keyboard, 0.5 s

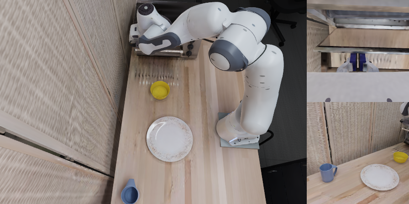R -32 886 769, 0 98 18, 100 0 -3, 2. Camera 1084, 0 91 42, 100 0 0

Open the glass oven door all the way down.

> r3 w27 k5
